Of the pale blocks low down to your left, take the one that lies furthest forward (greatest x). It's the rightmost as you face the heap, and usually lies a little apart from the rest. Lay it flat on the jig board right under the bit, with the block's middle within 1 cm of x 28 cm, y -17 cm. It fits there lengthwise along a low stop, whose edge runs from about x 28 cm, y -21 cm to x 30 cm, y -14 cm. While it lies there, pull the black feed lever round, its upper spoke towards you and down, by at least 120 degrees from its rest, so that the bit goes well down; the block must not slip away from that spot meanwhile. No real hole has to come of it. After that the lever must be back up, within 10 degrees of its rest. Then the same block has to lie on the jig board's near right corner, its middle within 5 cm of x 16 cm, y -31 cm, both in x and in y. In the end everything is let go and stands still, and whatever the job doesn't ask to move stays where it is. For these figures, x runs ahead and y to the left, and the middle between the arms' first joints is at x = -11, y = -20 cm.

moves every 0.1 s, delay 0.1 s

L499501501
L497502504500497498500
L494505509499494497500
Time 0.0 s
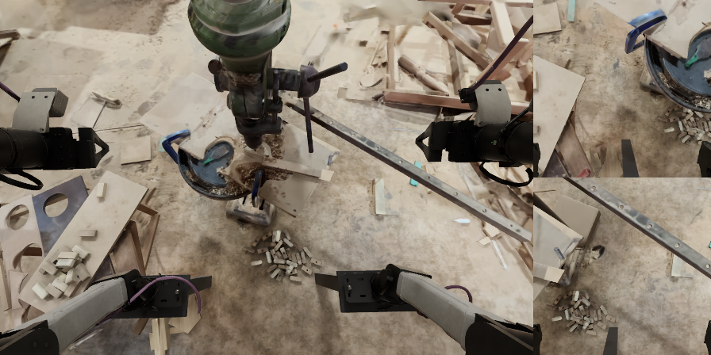C569 R589605309499587550600500502090 L413607304501589546600498502090

L490509516499489494500
L485512522500484492500
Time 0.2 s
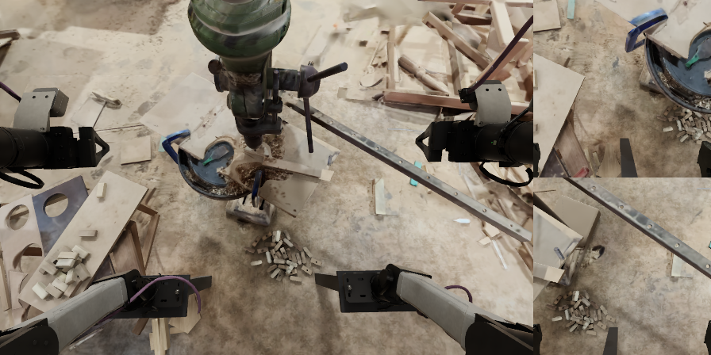C569 R589605309499587550600500502090 L413608305501590544600497505090

L480513528501480490500
L476516531501476488500
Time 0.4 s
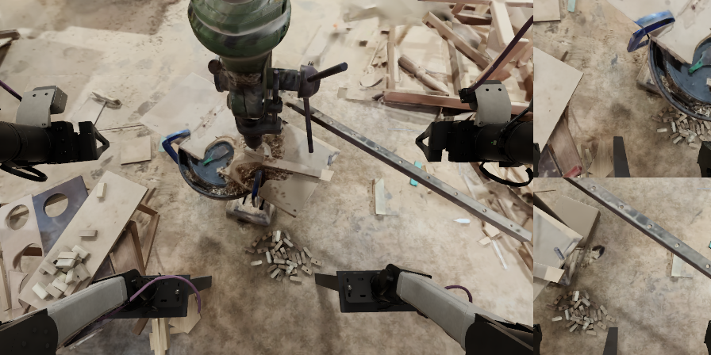C569 R589605309499587550600500502090 L410611308501590543599493513090

L473520535501473486500
L469524537501469485500
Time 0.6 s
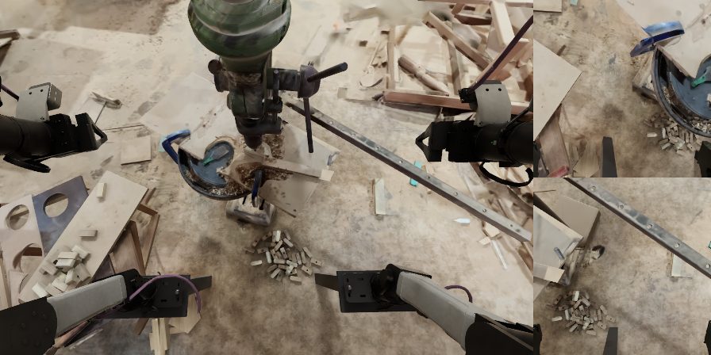C569 R589605309499587550600500502090 L406614312501591541596488524090

L465526539502466484500
L460530539502463483500
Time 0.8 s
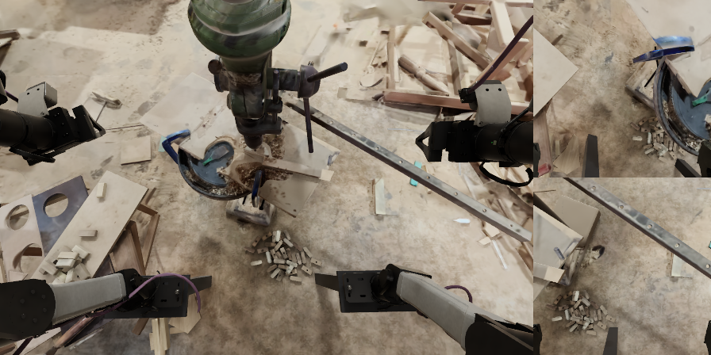C569 R589605309499587550600500502090 L400621318501592539588480543090

L456534538503461482500
L452537537503459481500
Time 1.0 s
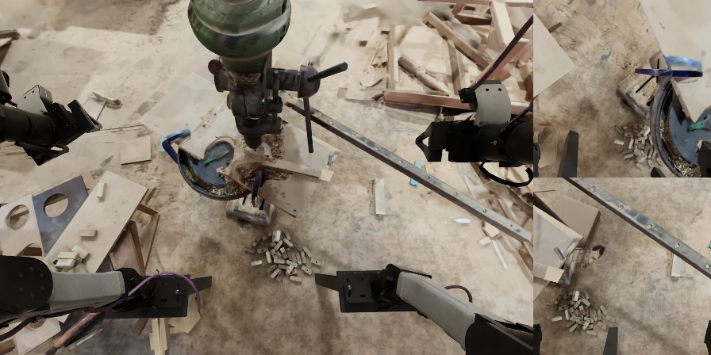C569 R589605309499587550600500502090 L394628323502593537576474560090

L450540535503457481500
L448545532503456480500
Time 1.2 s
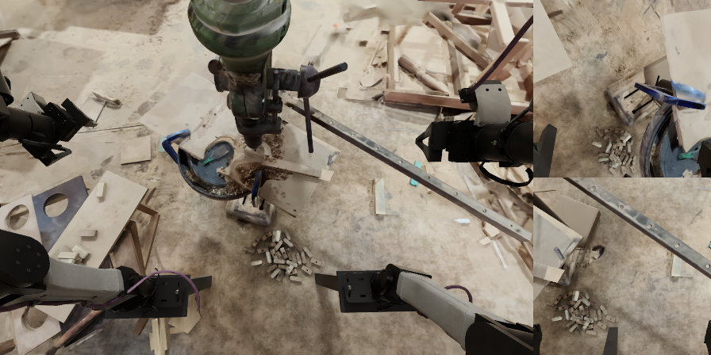C569 R589605309499587550600500502090 L388634326503593536564470571090

L446548528503454480500
L444551523503453480500
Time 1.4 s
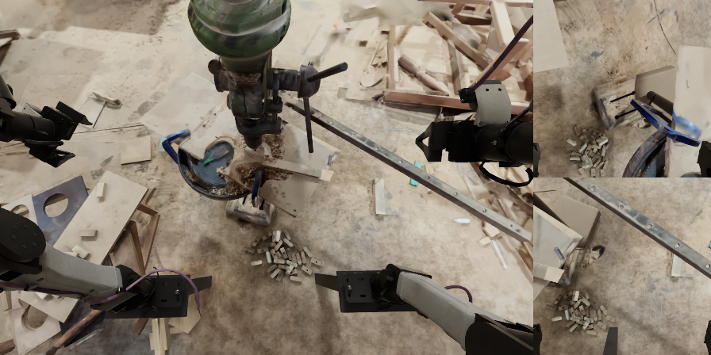C569 R589605309499587550600500502090 L378646330505593535537466586090

L444554518503453481500
L445557513503453481500
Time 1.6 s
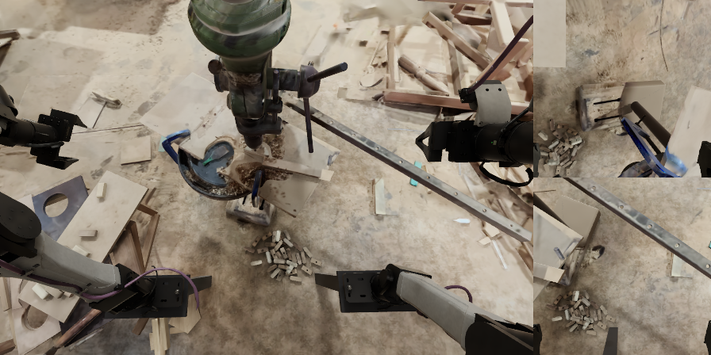C569 R589605309499587550600500502090 L372654332505593535518464592090

L447559508503453481500
L449561503503453481500
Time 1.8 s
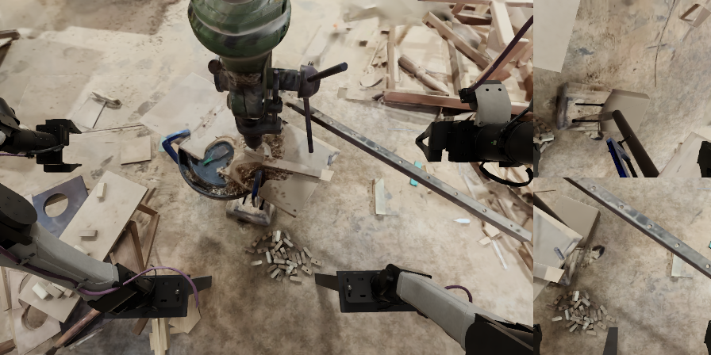C569 R589605309499587550600500502090 L364664332506593535493465593090

L452561499502453481500
L455561495502455481500
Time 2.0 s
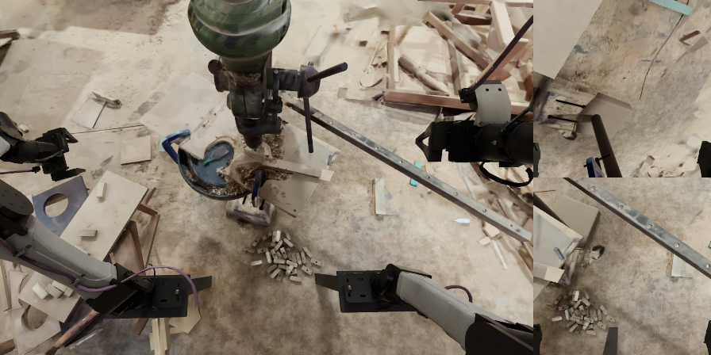C569 R589605309499587550600500502090 L355678331507593536462469587090

L459560491502456481500
L464558488502458482500
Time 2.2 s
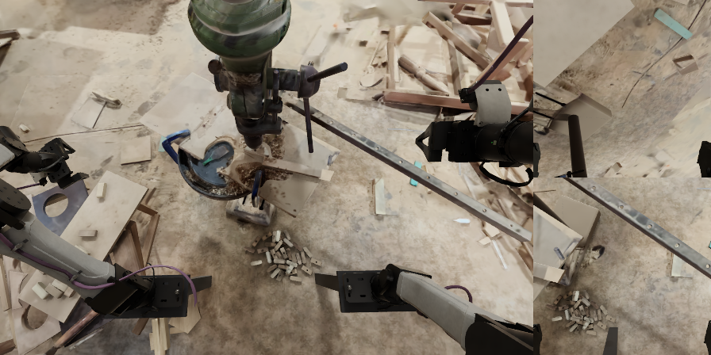C569 R589605309499587550600500502090 L350686329507593537446473579090

L469556485502460483500
L474553484501463484500
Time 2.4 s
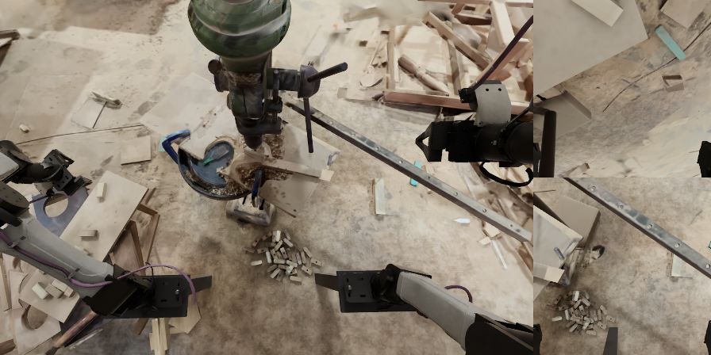C569 R589605309499587550600500502090 L345696326508592538428479566090

L478549484501466485500
L482545484501469486500
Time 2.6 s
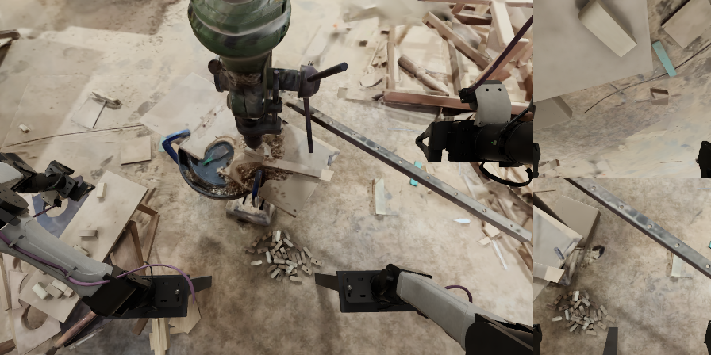C569 R589605309499587550600500502090 L341705322508592539416485552090

L486540484501472487500
L489535486501475488500
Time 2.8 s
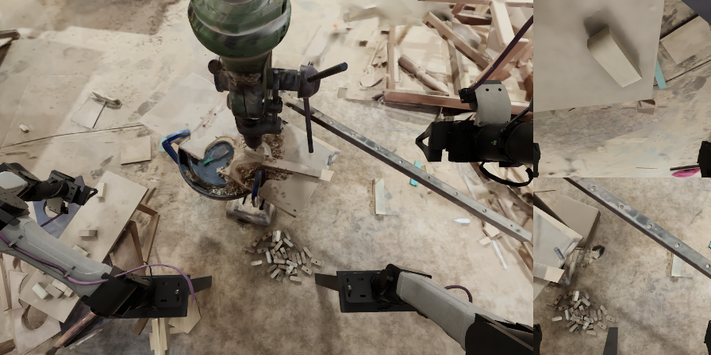C569 R589605309499587550600500502090 L338714318508592540407492536090

L492529488501479490500
L494522491501484492500
